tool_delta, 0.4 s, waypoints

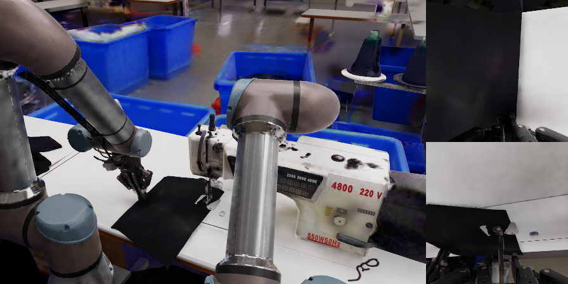R 29 634 985, -56 51 -66, 76 -1 -65, 27. L -229 689 937, 27 95 -12, -88 30 37, 9. Camera 713, 0 47 88, 100 0 0

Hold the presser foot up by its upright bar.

R497500492500502499500 L495500500500500500491
